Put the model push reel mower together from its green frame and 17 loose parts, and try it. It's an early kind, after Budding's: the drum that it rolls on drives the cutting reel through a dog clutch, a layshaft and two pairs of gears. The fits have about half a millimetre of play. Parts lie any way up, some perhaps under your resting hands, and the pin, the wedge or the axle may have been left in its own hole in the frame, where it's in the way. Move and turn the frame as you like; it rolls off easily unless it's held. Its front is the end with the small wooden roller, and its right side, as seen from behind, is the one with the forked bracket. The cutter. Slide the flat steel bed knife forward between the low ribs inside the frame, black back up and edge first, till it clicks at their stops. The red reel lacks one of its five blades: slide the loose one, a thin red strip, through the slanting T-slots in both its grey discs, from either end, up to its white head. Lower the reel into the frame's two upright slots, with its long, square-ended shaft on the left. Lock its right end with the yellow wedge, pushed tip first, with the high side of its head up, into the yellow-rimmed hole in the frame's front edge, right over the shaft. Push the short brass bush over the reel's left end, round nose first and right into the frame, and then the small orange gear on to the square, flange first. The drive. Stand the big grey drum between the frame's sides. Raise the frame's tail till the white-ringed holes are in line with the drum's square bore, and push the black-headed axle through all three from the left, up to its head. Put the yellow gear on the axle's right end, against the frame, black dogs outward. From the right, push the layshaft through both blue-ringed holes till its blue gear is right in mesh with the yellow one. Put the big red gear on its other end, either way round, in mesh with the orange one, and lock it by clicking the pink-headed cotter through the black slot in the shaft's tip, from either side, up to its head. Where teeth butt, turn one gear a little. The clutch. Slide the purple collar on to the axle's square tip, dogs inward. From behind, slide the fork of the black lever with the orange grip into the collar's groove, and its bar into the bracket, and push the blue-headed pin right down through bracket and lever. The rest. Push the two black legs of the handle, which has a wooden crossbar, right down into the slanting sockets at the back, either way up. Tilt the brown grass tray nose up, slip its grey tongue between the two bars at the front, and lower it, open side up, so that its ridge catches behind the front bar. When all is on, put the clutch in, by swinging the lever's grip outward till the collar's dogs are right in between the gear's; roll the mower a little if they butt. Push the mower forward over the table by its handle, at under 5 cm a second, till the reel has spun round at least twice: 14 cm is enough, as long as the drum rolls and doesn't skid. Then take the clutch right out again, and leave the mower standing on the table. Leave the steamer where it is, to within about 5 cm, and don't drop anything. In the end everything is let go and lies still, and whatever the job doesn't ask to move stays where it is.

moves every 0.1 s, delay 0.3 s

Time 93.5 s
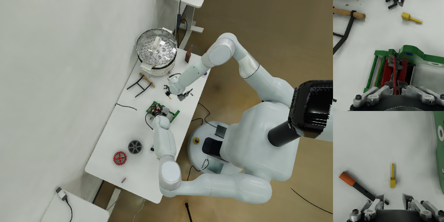C577 R502815360484597521421500439033e562667361 L481816323488589545589530465010e503692219

R499508499
R499506500
R499503500
Re502504504
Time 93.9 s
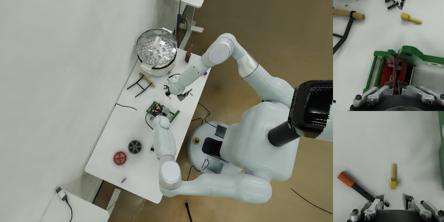C577 R502818361484597521422500438033e563670363 L481816323488589545589530465010e503692220

hold
hold
hold
hold
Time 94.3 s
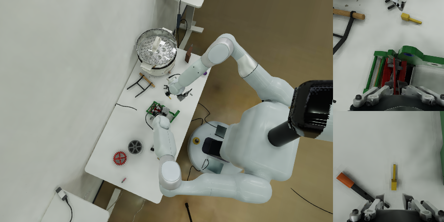C577 R502819361484597520422500438033e563672364 L481816323488589545589530465010e503692220

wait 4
R499511500
R499520500
R500520499
R500517500e499519505
R498514501e501518507
